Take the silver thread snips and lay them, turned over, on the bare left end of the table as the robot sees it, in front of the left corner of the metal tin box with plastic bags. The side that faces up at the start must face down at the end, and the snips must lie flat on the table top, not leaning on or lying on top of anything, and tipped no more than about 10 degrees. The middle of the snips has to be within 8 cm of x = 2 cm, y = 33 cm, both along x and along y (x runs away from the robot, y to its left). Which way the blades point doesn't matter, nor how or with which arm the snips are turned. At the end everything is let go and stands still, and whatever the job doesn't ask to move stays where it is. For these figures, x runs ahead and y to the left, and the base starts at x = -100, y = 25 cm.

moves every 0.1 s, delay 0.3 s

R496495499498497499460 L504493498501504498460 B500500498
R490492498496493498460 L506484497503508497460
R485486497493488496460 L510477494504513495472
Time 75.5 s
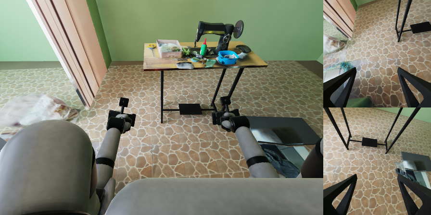C546 R588655387513565575598480501089e578603269 L448657385487566574598522498089e456604267

R484482496492486495480 L512476490504515493492
R485477499493485495500 L513475488504516493500
R486478498492485495500 L510474490504515494500
R486480497491486494500 L511472491505516493500
R486479497492486494500 L513471491506516493500
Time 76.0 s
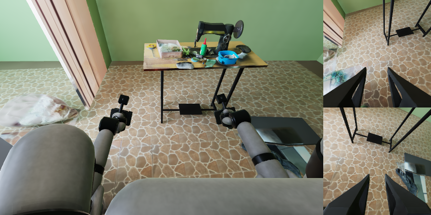C546 R582651385505572569595476519033e583600270 L454648383509562578597512479045e450604261

R485478497492485495500 L512472490505516494500
R486479497492486495500 L514473490505516493500
R487479497492486494500 L512471491505516493500
R486478497492486494500 L513471490505516493500
R487477497492486494500 L513471490506516493500
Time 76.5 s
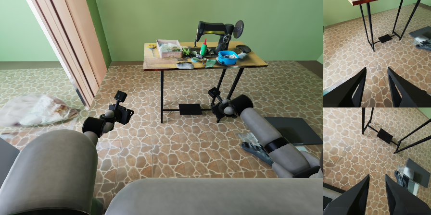C546 R573641383495582556583472548033e594588277 L462634377542552574587500451045e440600254

R487477498492486495500 L514471490506516493500
R487477498492486495500 L514472490505516493500
R489478497492487494500 L514470490505516493500
R489478497492487494500 L513470491506516493500
R488478498492487494500 L512469492506516494500
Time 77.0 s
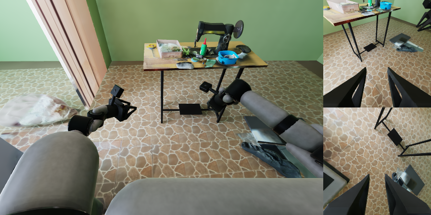C546 R564632381489590543566474570033e600574285 L469622372566540563571494430045e435597252

R488477498492486494500 L512469493506516494500
R486476498493486495500 L512468493506516493500
R485476498493486495500 L512468492506516493500
R484478498492486495500 L513469492506516493500
R482478497492486495500 L513469492506516493500
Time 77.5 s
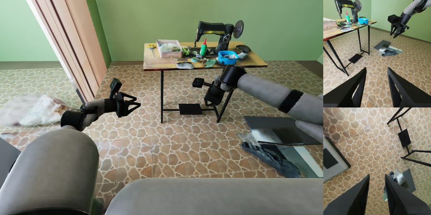C546 R558623379491596526544480587033e600557293 L477608366587525543546491412045e432594254

R482477497492486495500 L515470491506516493500
R482478497492485495500 L515470490506516492500
R483478497492486495500 L515469490506516492500
R486482497493488496500 L512474493505514494500
R488485497495490497500 L510478495505511495500
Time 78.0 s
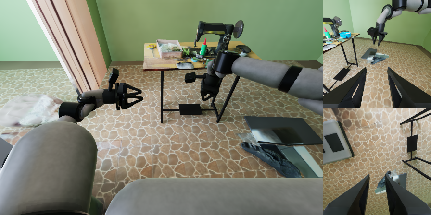C546 R551613377495599510520491598033e595543299 L483594361598510518519494402045e431592261

R494493497497495498500 L506486498504506497500e496492508
R498499497 L503494499502502499500e495493503
R500502497
R500502497 L499498502
R500501497 L499498502
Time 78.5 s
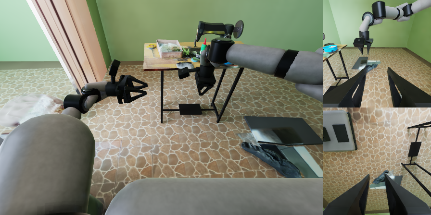C546 R545605377499600502504498600033e590536302 L488585357600499498498498400045e431589267

R500501497 L500498502
L500498501
L500498501
hold
B505500500
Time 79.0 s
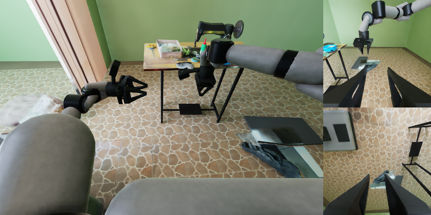C546 R545606376500600501504499600033e590536302 L488585358600500499499498400045e431589267

B510500500
B515500500
B518500500
B519500500
B520500500
B520500500
B520500500
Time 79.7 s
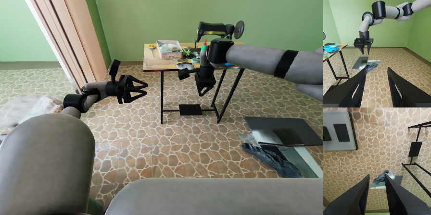C546 R543604376500600501504499600033e587535302 L486583359600500499499498400045e428587268

B520500500
B519500500
B519500500
B519500500
B519500500
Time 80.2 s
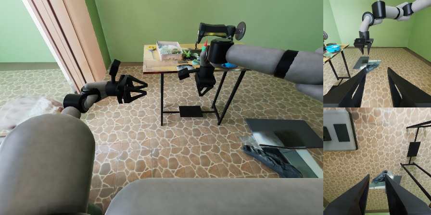C546 R543607376500600501504499600033e587537302 L486586359600500499499498400045e428590268

B520500500
B520500500
B520500500
B519500500
B519500500
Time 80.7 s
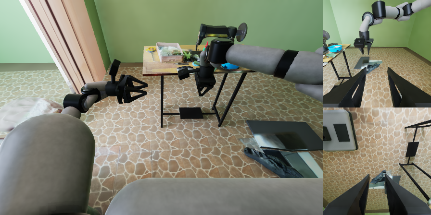C546 R543605375500600501503499600033e588536301 L486584356600500500500498400045e429588265

B519500500
B519500500
B520500500
B520500500
B520500500
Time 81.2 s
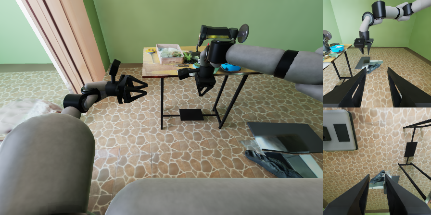C546 R544605376500600501504499600033e588536302 L487584359600500499499498400045e429588268

B520500500
B519500500
B519500500
B519500500
B519500500
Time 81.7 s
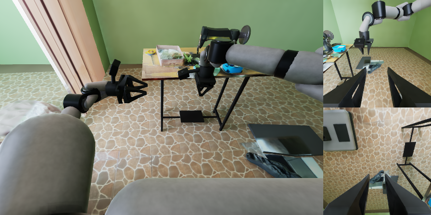C545 R542606374500600501504499600033e586536300 L485585357600500499499498400045e427589266

B520500500
B520500500
B520500500
B519500500
B519500500
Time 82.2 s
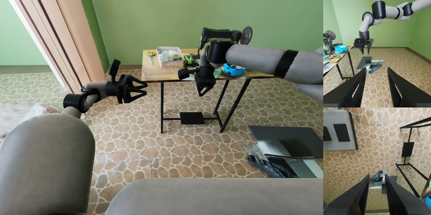C547 R544608372500600501504499600033e588538298 L487587354600500499499498400045e429590263

B519500500
B519500500
B520500500
B520500500
B520500500
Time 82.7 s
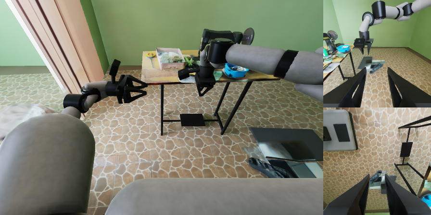C546 R545604375500600501504499600033e589535301 L487583357600500499499498400045e429587267

B520500500
B519500500
B519500500
B519500500
B519500500
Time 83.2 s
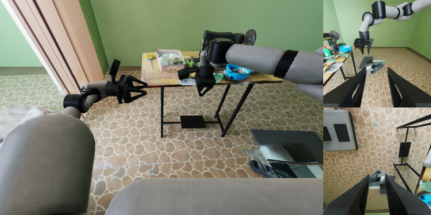C546 R547607372500600501503499600033e592537299 L489586354600500500500498400045e433590262

B520500500
B520500500
B520500500
B520500500
B519500500
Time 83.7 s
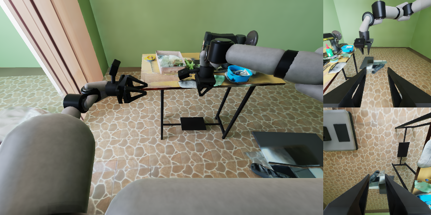C546 R546605374500600501504499600033e590536300 L489584356600500499499498400045e431588265

B519500500
B519500500
B519500500
B520500500
B520500500
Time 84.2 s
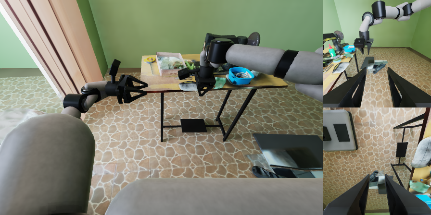C546 R543607373500600501503499600033e588537300 L486586355600500500500498400045e429590264

B520500500
B519500500
B519500500
B519500500
B519500500
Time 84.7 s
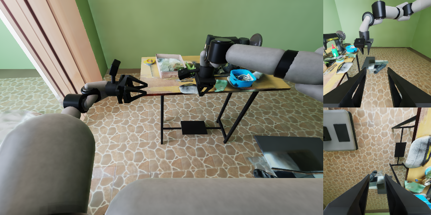C546 R546606375500600501503499600033e591536302 L489585357600500500500498400045e432588265

B520500500
B520500500
B520500500
B520500500
B519500500
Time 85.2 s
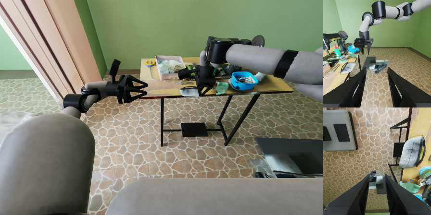C546 R541604376500600501503499600033e586534303 L484583358600500500500498400045e427587266

B519500500
B519500500
B519500500
B519500500
B520500500
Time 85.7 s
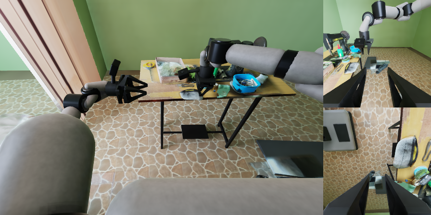C546 R545605373500600501504499600033e590536300 L488584356600500499499499400045e430588265

B520500500
B520500500
B520500500
B519500500
B519500500
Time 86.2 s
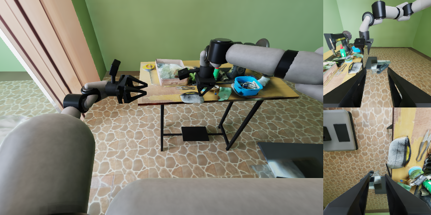C546 R547606376500600501504499600033e592537302 L490585358600500499499499400045e433589267

B519500500
B519500500
B520500500
B520500500
B520500500
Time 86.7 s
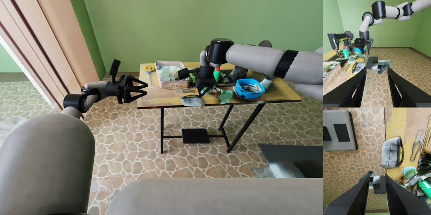C546 R542605375500600501503499600033e586536302 L484584357600500499499499400045e427588266

B520500500
B519500500
B519500500
B519500500
B519500500
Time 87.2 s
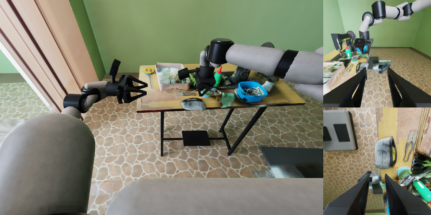C546 R545606373500600501505499600033e589536299 L488585356600500498498499400045e429589266

B519500500
B520500500
B520500500
B520500500
B520500500
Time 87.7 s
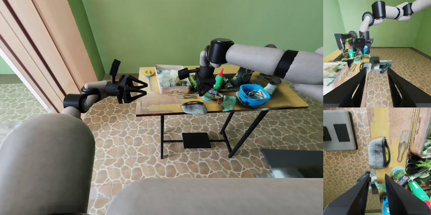C546 R542608377500600501503499600033e587538303 L485587359600500499499499400045e428591268

B519500500
B519500500
B519500500
B519500500
B519500500
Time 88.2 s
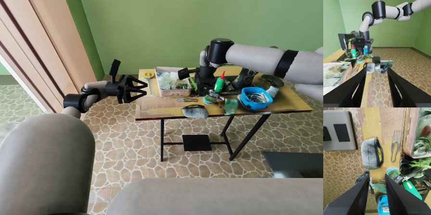C546 R545606377500600501503499600033e590536303 L488585359600500500500499400045e431588268

B520500500
B520500500
B520500500
B520500500
B519500500
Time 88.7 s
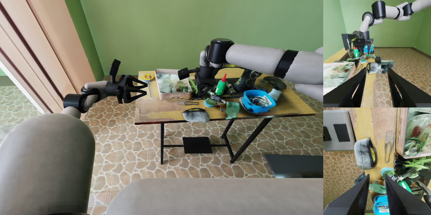C546 R545606374500600501504499600033e590536300 L488585357600500499499499400045e430588266

B519500500
B519500500
B519500500
B520500500
B515500500
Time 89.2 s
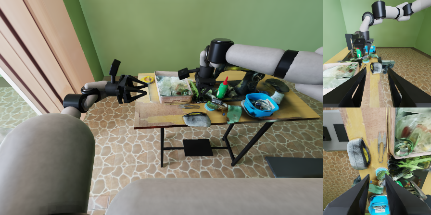C546 R542606374500600501503499600033e587537301 L485585356600500500500499400045e428589265

B510500500
B505500500
hold
hold
hold
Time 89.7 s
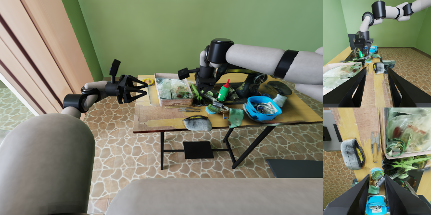C546 R544604373500600501504499600033e589535299 L487583355600500499499499400045e429586264

R501510498
R502520496499501500500
R503530495
R503536494
R503532495500501500500
R501518498
R501514500
R501514501
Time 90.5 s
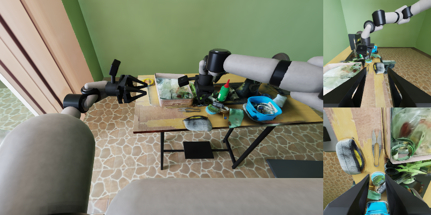C546 R545613371500600500505500600033e589539299 L487583355600500499499499400045e429586264

R501516500
R500515499
R500512500
R500510500
R500510500
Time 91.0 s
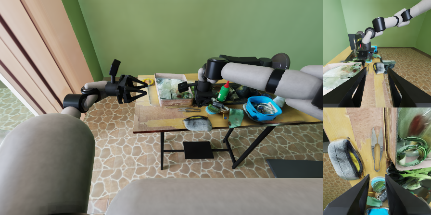C546 R545620370500600500506500600033e588543299 L487583355600500499499499400045e429586264

R500510500500501500500
R501510500
R500507500
R500504500
R501502501
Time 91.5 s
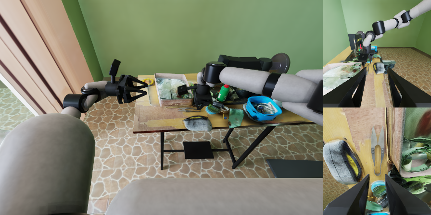C546 R545624370500600499506501600033e588545299 L487583355600500499499499400045e429586264

R501502501
R501502501
R501502501
hold
hold
hold
